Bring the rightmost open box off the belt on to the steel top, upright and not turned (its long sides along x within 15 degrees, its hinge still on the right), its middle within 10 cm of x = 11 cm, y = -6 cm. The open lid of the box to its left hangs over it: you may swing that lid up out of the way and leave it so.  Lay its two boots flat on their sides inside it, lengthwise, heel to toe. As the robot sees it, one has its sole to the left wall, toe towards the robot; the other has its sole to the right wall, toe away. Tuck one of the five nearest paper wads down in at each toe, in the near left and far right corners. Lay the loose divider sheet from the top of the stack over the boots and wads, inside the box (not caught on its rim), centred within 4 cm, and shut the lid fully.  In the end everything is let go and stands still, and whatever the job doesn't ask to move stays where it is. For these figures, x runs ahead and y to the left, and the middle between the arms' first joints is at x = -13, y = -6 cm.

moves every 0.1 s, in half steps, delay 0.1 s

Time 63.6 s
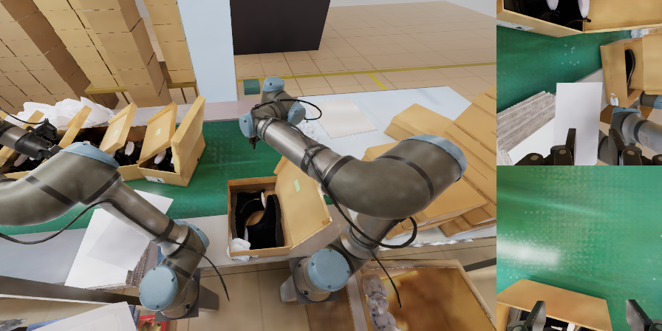C552 R515672412488599499594512533082 L336648359575564487564424489035

R596508589499492516500
R600512575499494516500
R610522548499496512500
R614530534499496510500
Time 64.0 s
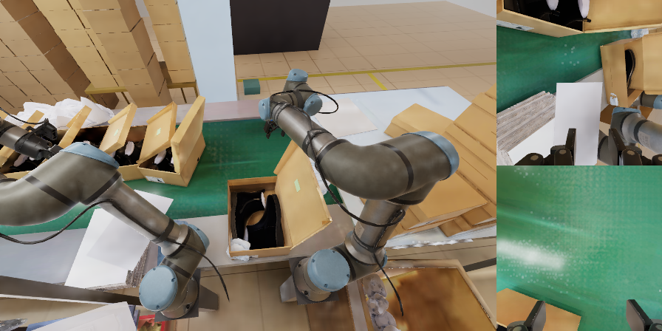C552 R530673425479598498591520537082 L336648359575564487564424489035

R624540508500496504500
R628548494500496502500
R633552479
R635552475502496502500
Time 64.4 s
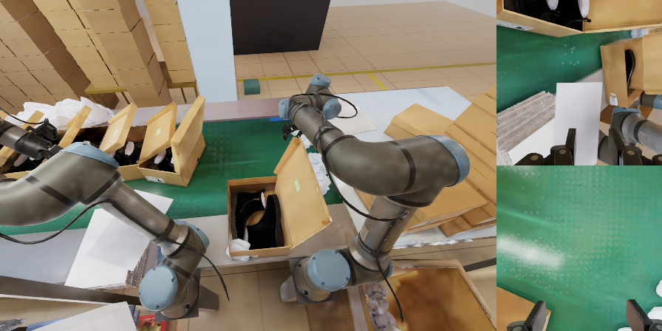C552 R553681426476597497589523539082 L336648359575564487564424489035

R638552471
R638552473
R636556473500498500500
R638558473
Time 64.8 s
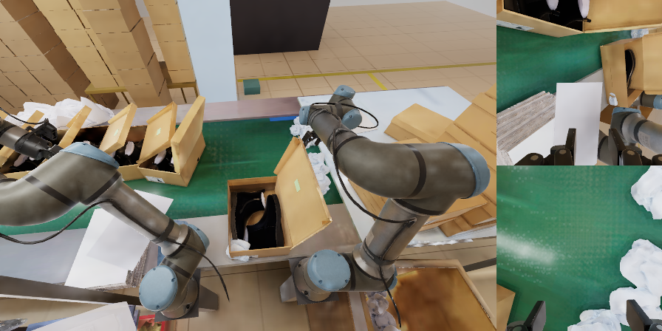C552 R578690421475597498588523541082 L336648359575564487564424489035

R627552474500496500500
R617548476
R587536482
R565528487
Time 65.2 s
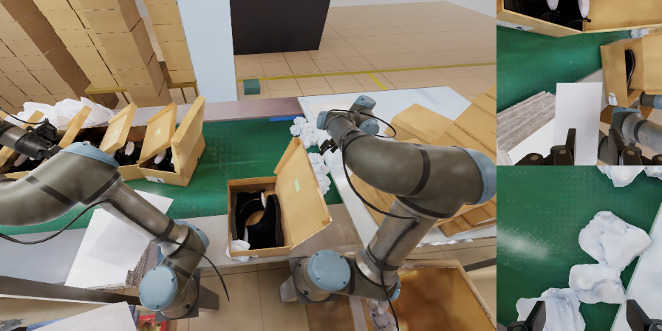C552 R600699416476597497588523542082 L336648359575564487564424489035

R530514494
R514506499
hold
hold
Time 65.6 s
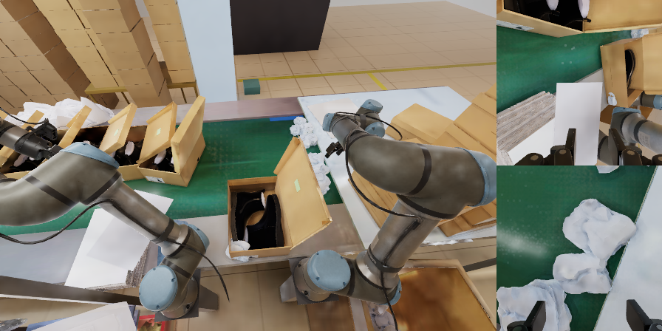C552 R606701415476597497588523542082 L336648359575564487564424489035

hold
hold
hold
hold
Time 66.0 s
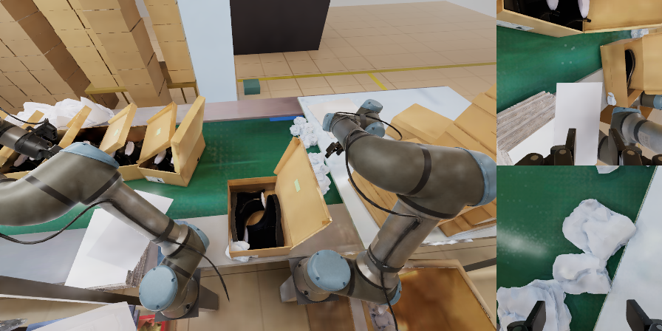C552 R606701415476597497588523542082 L336648359575564487564424489035

hold
hold
hold
hold
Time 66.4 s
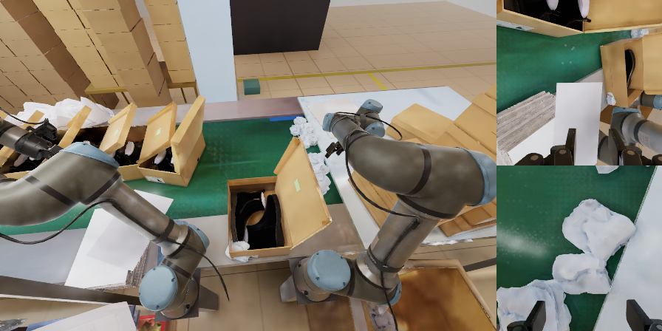C552 R606701415476597497588523542082 L336648359575564487564424489035

hold
hold
R496520500
R490540499
R480578495
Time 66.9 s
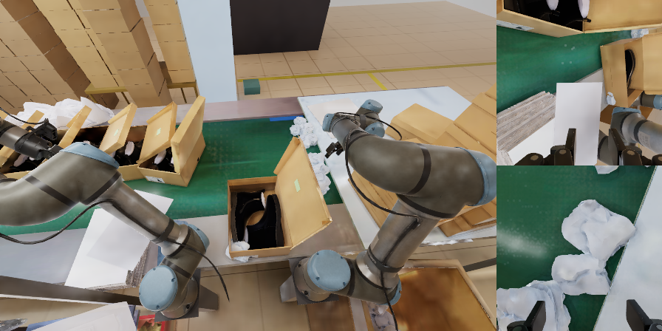C552 R606703415476597498588523542082 L336648359575564487564424489035

R472598495
R472606493
R472600495
R476582495
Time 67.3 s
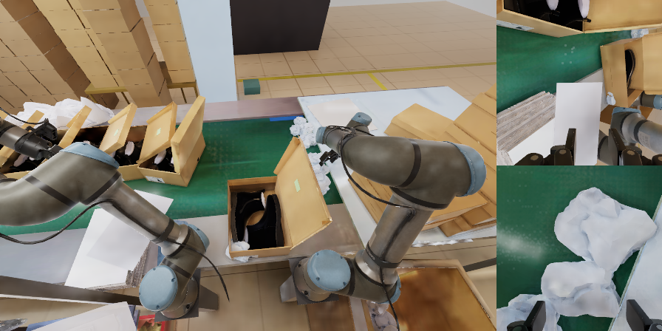C552 R602720415476597498588523542082 L336648359575564487564424489035

R478572497
R488538497500498500460
R492518498500498500460
R498502498500498500460
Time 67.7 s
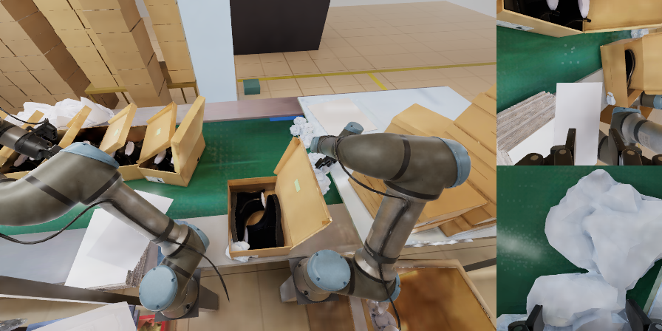C552 R599730414476597498587523543073 L336648359575564487564424489035

R498500498500500500460
R498500500500500500460
R498500498500500500460
R498500500500500500460
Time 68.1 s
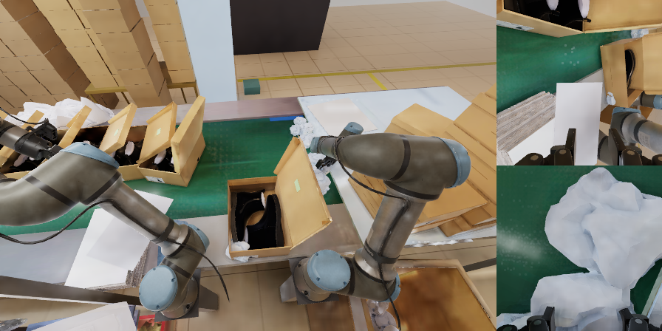C552 R599731414476597498587523543059 L336648359575564487564424489035

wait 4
R504480500
R510460501
R520420503
R530396504
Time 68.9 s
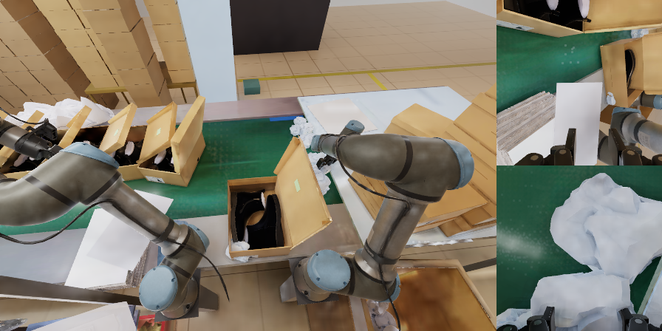C552 R599726414476597497587523543059 L336648359575564487564424489035

R530370504
R526366503
R498376506500502496490
R476392509500504494490
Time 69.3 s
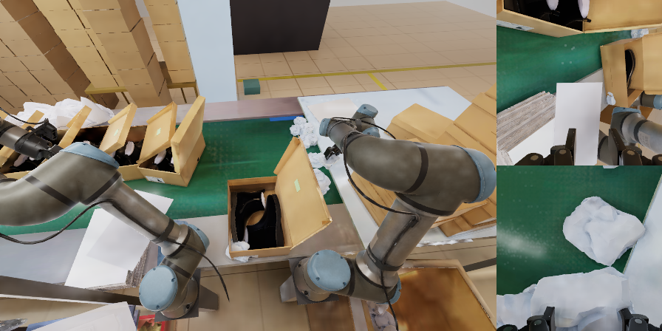C552 R604704415476597498587523543058 L336648359575564487564424489035

R433418511500506492490
R411432514500506492490
R377454514501508488490
R365464513499508488490
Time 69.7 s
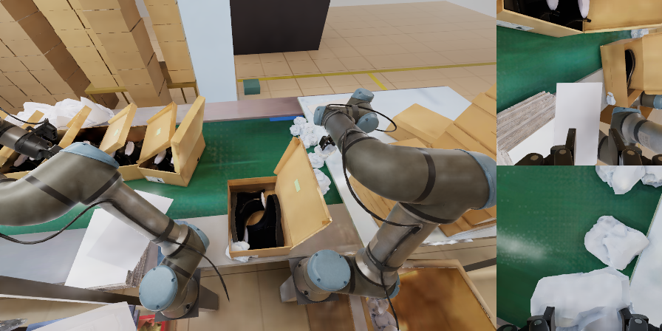C552 R592689417481598499590518540058 L336648359575564487564424489035

R353470515501510486490
R353470517501510488490
R351470516501510486490
R353472517499510488490
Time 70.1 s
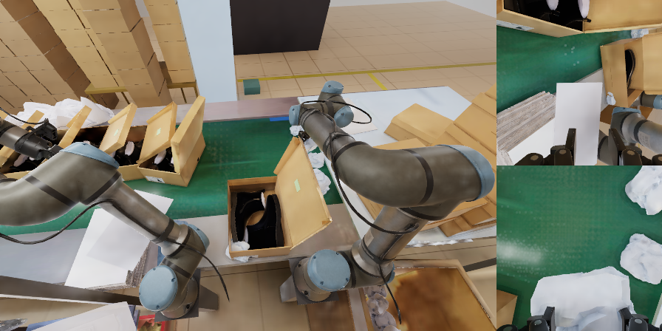C552 R565683420489599500593511534058 L336648359575564487564424489035

R357472507499510488490
R362474499501510488490
R371480477501512490490 L506514502498500494500
R378480464500514492490 L512528503499500488500
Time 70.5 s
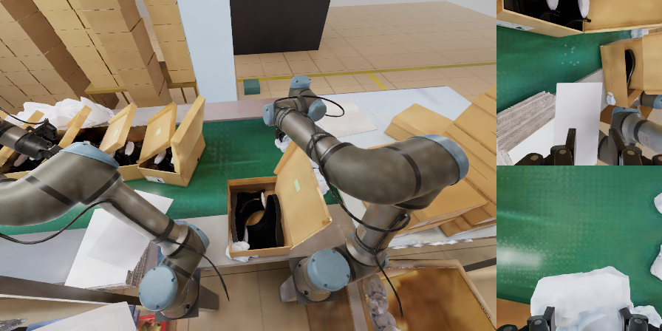C552 R540678421496600500596504528058 L336648359575564487563423489035

R393486431498516494490 L526556505497500476500
R402494409498518496490 L536574506496500470500
R424502384500518494490 L548598506492502460500
R438508377504518492490 L552610509492502454500
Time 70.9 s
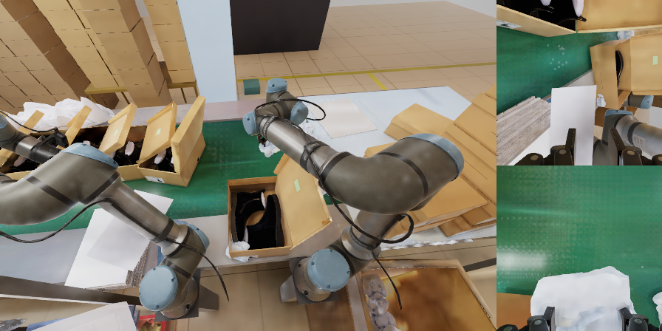C552 R520676408500600500598500518058 L340658360584552486552415491035

R468524372509514482490 L554620509493502450500
R488536375511510475490 L550622507491500449500
R520550385514504463490 L542610502492500456500
R537554396516500459490 L532598500492500460500
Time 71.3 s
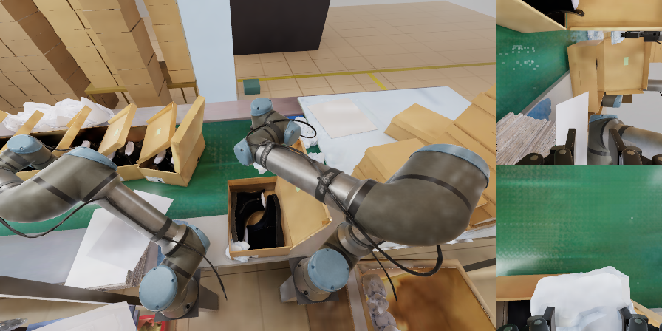C552 R515682383515599506598485509058 L350681361596520483520402497035

R540546422516498465490 L522572499495500472500
R529534443511498475490 L516554499495500478500
R513516473505500486490 L508526498499500490500
R507508488500500494490 L504512498
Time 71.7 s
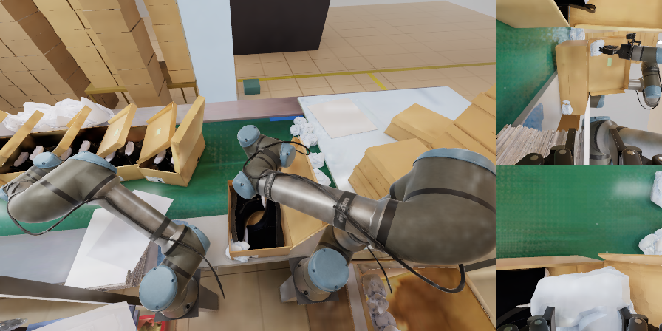C552 R520688372531594513594467509058 L353691360598507483507400499035

hold
hold
hold
hold
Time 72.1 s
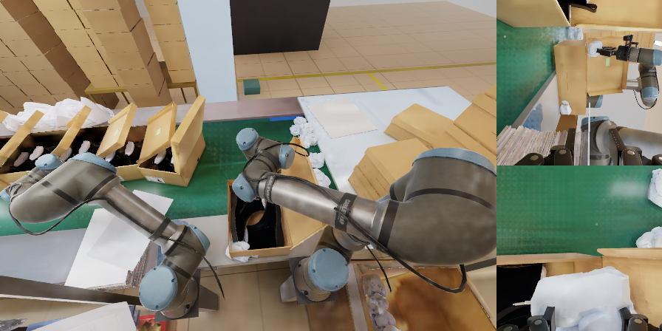C552 R520688371533594514594466509058 L353692360598505483505400499035

R502522502
R502544502
R506570506
R507580510
R509576516
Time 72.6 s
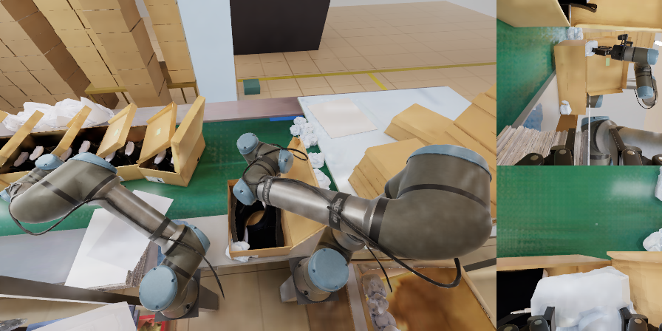C552 R521696372532594513594466509058 L353692360598505483505400499035

R509564520
R507554514
R508556506
R506554500
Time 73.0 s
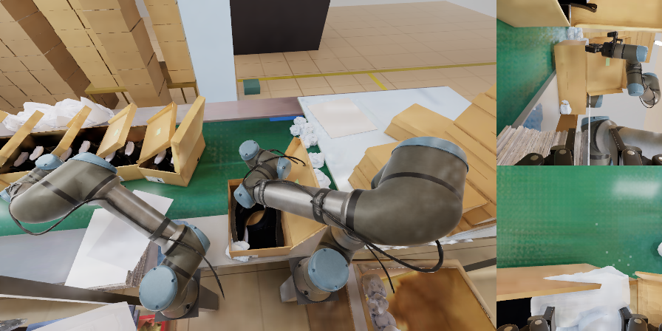C552 R521708375532594513594467509058 L353692360598505483505400499035

R504554500
R496534498500500498516
R490518497500500498516
R484500497500500498529
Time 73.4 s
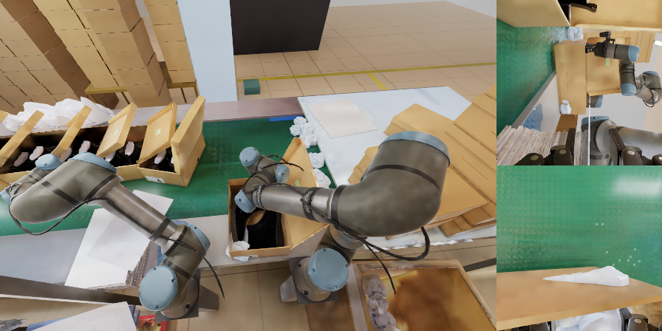C552 R521716375533594513594466508060 L353692360598505483505400499035

R482496499500500500524
R488484497500500500512
R494476498
R498480500
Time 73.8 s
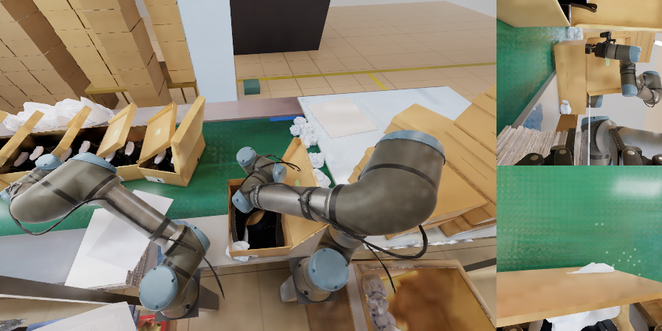C552 R519715375533593513594466508086 L353692360598505483505400499035

R498490500
hold
hold
R498480500 L518500497
R498462500 L536502494
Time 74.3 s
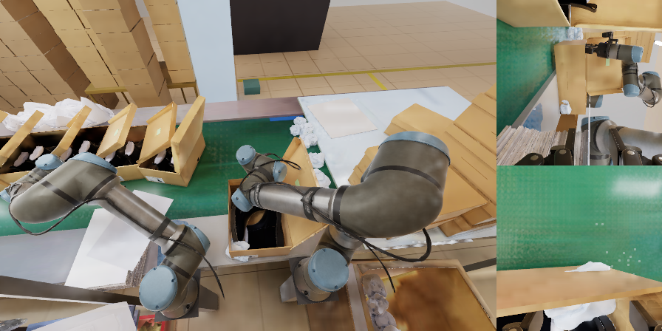C552 R519712375533593513594466508086 L354692360598505483505400499035

R494426500 L553502491
R494404498 L553504491
R490374496497500512500 L551502491
R490362494493502522500 L546502492
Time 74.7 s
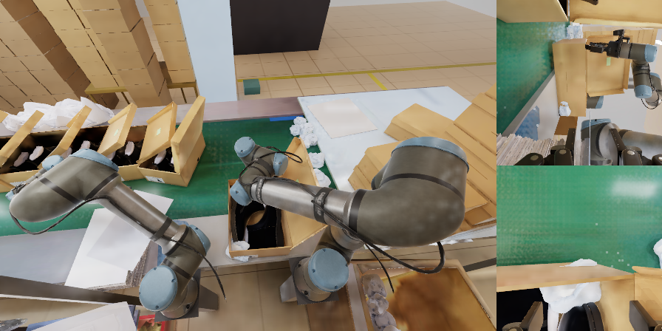C552 R518699374533594513594466508086 L362693359598505483505400499035

R490354492488502531500 L528498495500500500465
R492354492486504535500 L512498499500500500465
R501358486486502533500 L500496502500500500466
R509360480488502529500 L498494502500500500482
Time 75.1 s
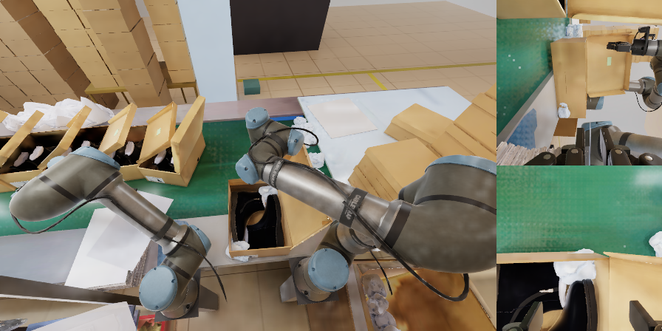C552 R516673373514599506599485509086 L367692358598505483505400499011

R521364471491502522475 L498494502
R532366466493502516475
R544370458498502508460 L500484506
R552374455500500504468 L499470510
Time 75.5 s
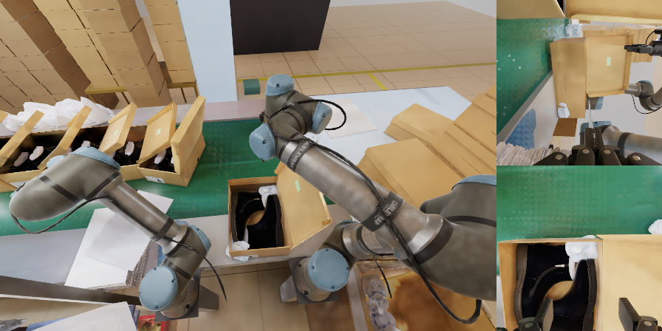C552 R520648368501600500600499508065 L367692358598505483505400499003

R563386451498504502460 L499458514
R569394451494508502464 L497458514
R579420450488520501464 L497472510
R587438450484528503479 L498488504
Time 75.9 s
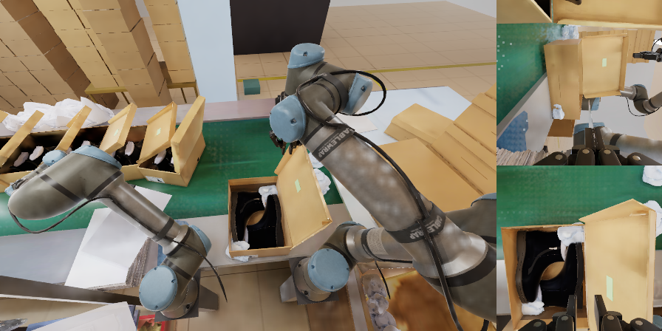C552 R531628359500600498600500504017 L367685360598505483505400499003

R601472451478542503488
R607488451472548505500
R617512452466560504500
R621522452464564506500
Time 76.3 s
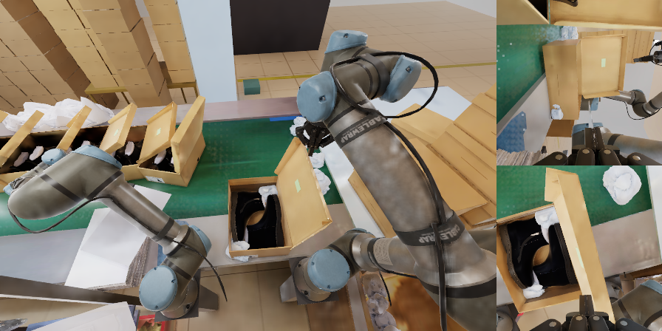C552 R552623349494598481597501474000 L367684360598505483505400499003

R618536456464566504500
R610542458464562504500
R576562466470548502500
R550578470478538503500
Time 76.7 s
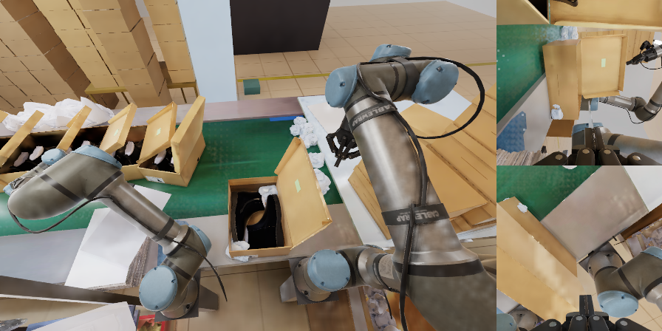C552 R570629342482593466582495443000 L367684360598505483505400499003

R507596482488520501500
R487602489496510502500
R472586497
R478564497
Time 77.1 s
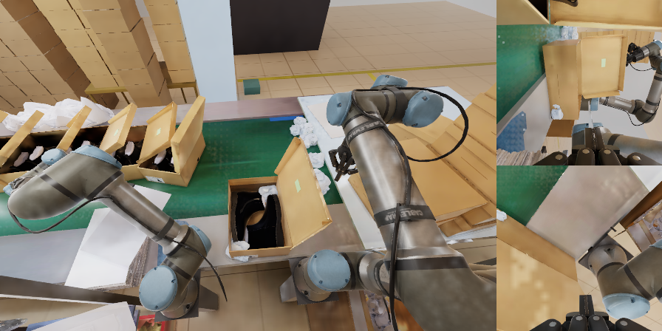C552 R572645339477590462574491433000 L366684360598506483505400499003

R488530497
R496514498
hold
hold
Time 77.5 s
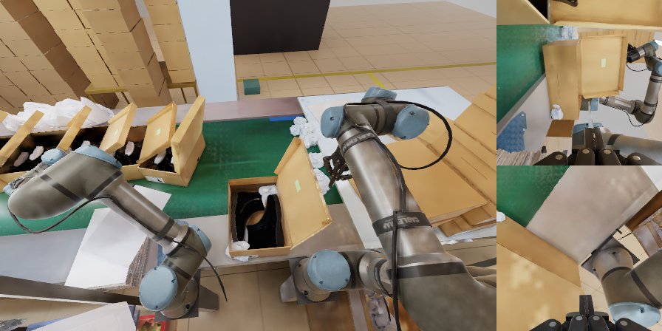C552 R570651339477590462574491433000 L366684360598506483505400499003

hold
L513498515500502504498
L525498529501504510498
L549494561503508520498
L562492577505510528498
L580482588506506532498
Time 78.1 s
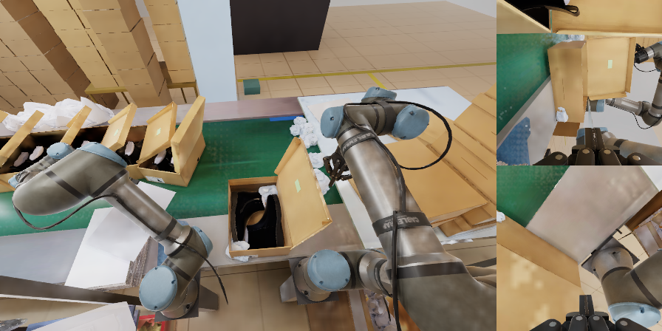C552 R570651339477590462574491433000 L372684367597513480513401498003

L586476584508502534498
L593460561513484529498
L594448541517472523498
L591432513523456513498
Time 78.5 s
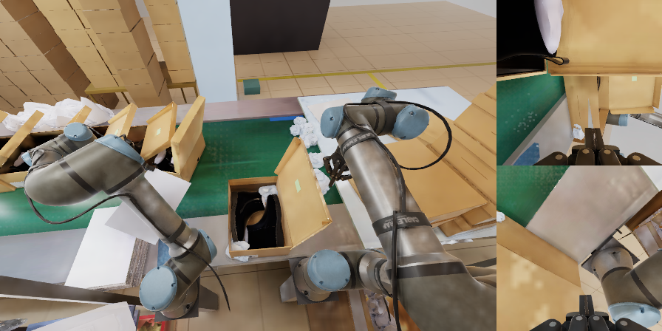C552 R570651339477590462574491433000 L387678381593533484533406493003

L590424501527450511498
L589416482530440508498
L589412474532434506498
L590418470530438502498
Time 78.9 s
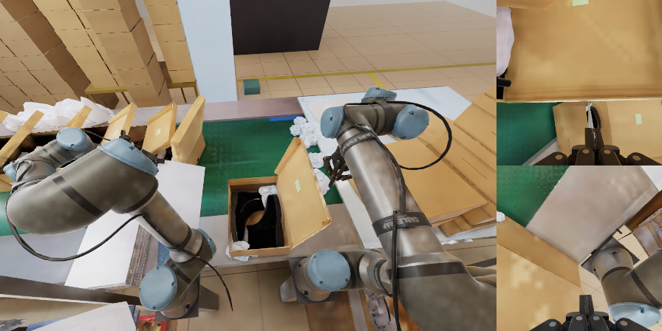C552 R570651339477590462574491433000 L404664380589539522542410489003

L594428471526444501498
L597448475518458501498
L601462477514464501498
L607486481506480500498
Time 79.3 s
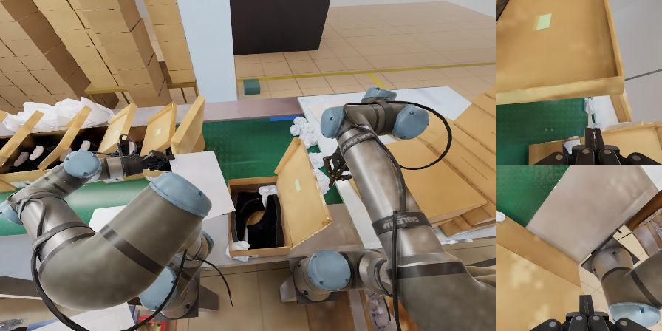C552 R570651339477590462574491433000 L421651375576534555547412491003

L615500484500488498498
L621524488490504497498
L625536490486512497498
L630556495480526497498
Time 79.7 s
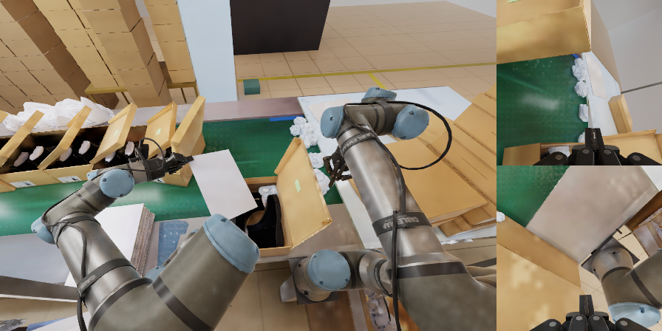C552 R570651339477590462574491433000 L441652373573534559546412494003

L634566497476532495498
L634574499472536495498
L632572497472534495498
L622568496476532497498
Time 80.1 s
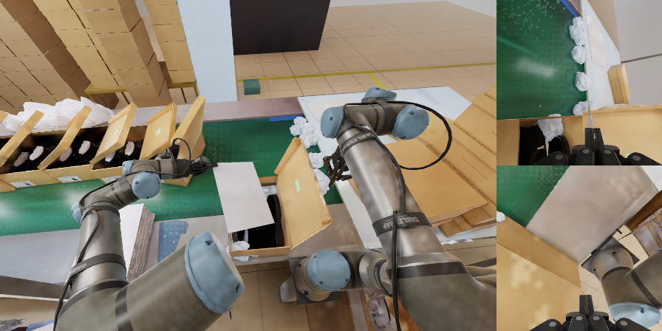C552 R570651339477590462574491433000 L465663372583540538543410499003

L614562498478530497498
L584546500484522497498
L564534499486516497498
L528516499494508500498
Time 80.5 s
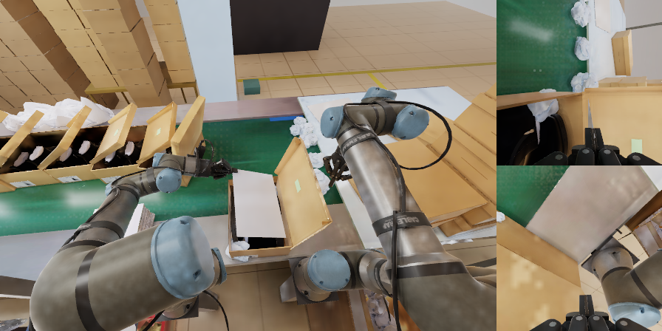C552 R570651339477590462574491433000 L485674372589541518541409503003

L514508499
hold
hold
hold
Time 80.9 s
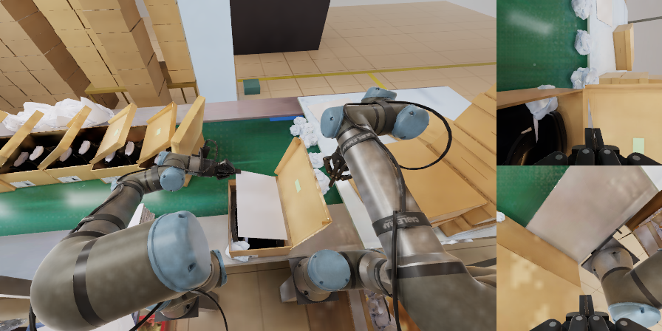C552 R570651339477590462574491433000 L487674372590542516542409504003

L500522500
L500542500
L500562498
L500568498
L500566498
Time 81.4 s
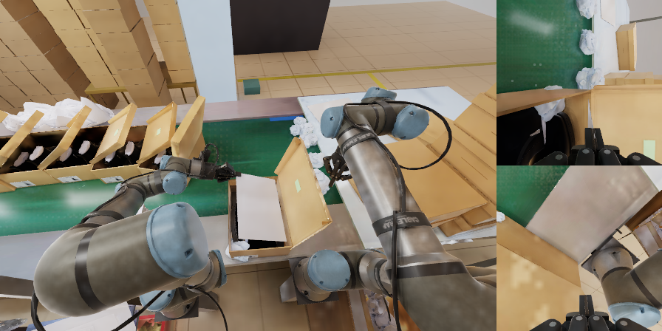C552 R570651339477590462574491433000 L487682372590542516542409503003

L498562500
L498536500495498514514
L496516498493498528509
L494504498488498543524
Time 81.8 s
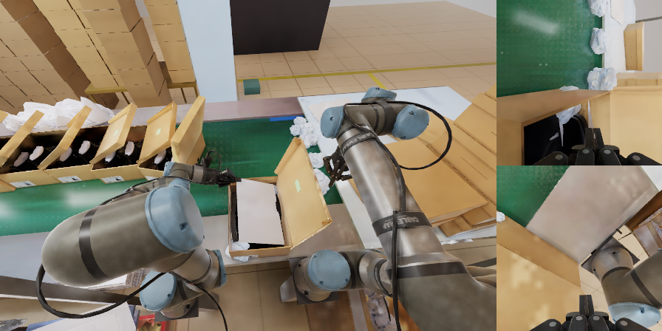C552 R570651339477590462574491433000 L486691372588546515546411505008

L492506500487498549513
L490520499487498555514
L488530499489500558500
L484540499489500558500
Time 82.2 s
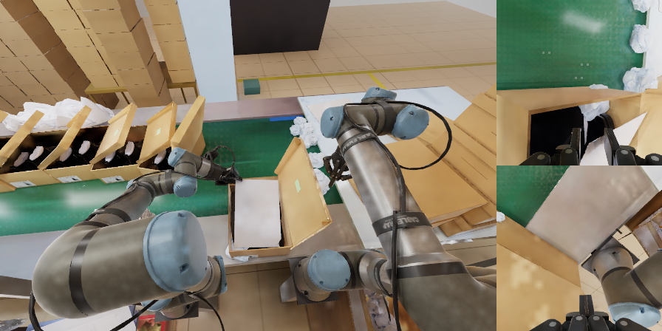C552 R570651339477590462574491433000 L485693371569572512571430512027

L480540499491500556500
L476528497491500550500
L472516497494500544500
L482504497495500524500
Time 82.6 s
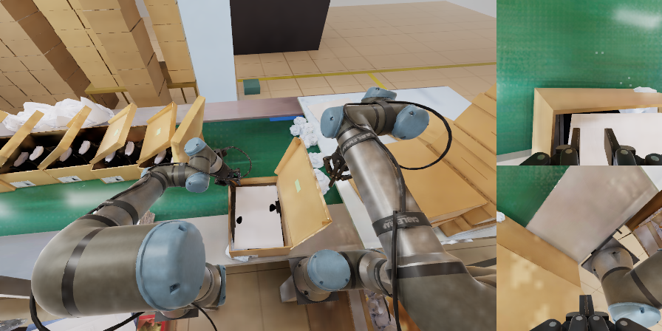C552 R570651339477590462574491433000 L481699371541591507590459515027

L492504498497500510500
hold
hold
hold
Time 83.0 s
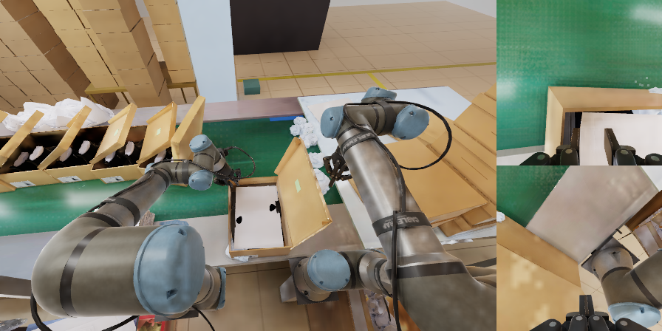C552 R570651339477590462574491433000 L479700371534594505593466516027

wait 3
L498480500
L494460500
L482422499
L472400497502500502500
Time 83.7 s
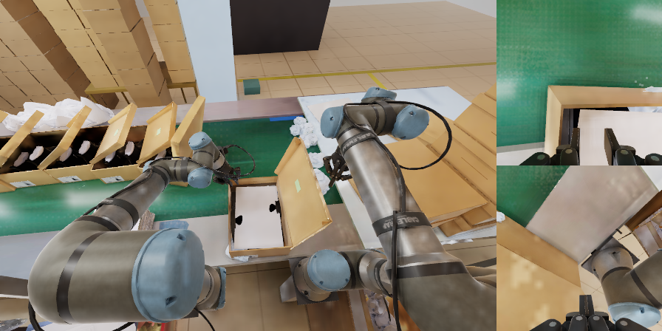C552 R570651339477590462574491433000 L479695371534594505593466516027

L438394491508500506507
L411404483511500513507
R480492499 L379418478513500517514
R460486498 L369424475515500519507
